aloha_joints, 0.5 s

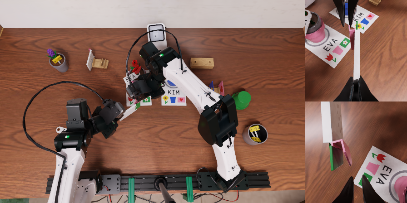R joints 34 129 117 -76 -28 -87, 325 62 141, -24 41 -88, 85 53 1, 10. L joints 2 56 34 -34 40 44, 243 147 163, 44 -63 -64, -81 -58 0, 6. Camera 32 51 926, 33 -3 -94, -2 -100 3
[0.033, 0.983, 0.592, -0.591, 0.705, 0.765, 0.07, 0.591, 2.249, 2.035, -1.318, -0.494, -1.523, 0.11]

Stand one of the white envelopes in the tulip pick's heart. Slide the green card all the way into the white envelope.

[0.033, 0.983, 0.592, -0.591, 0.705, 0.765, 0.00, 0.590, 2.289, 2.046, -1.307, -0.504, -1.535, 0.11]
